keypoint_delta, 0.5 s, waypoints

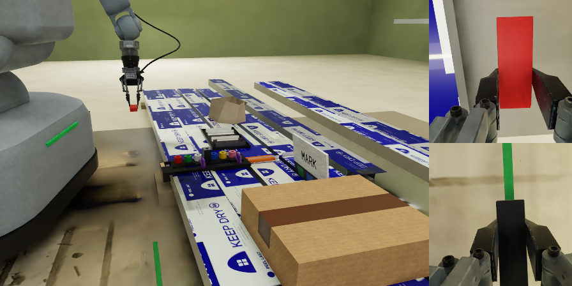R -417 363 305, 33 94 8, 23 0 -97, 22. L -319 306 1274, 4 98 -20, -98 0 -20, 28. Camera 448, 0 34 94, 100 0 0

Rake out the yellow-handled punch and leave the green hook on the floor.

R498509501505501480495501522 L500500500512500503487500498
